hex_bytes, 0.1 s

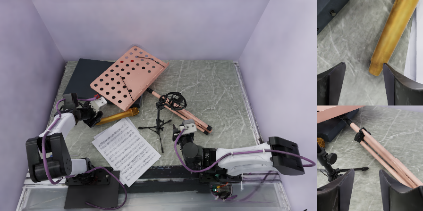R 107 789 370, -22 7 97, 97 -6 22, 40. L -310 894 468, 39 75 54, 65 19 -74, 57. Camera 959, 2 86 51, 100 -2 0

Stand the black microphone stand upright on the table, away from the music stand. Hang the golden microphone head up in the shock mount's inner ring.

82276D7F883F8087FD8917FB85281079C809865570
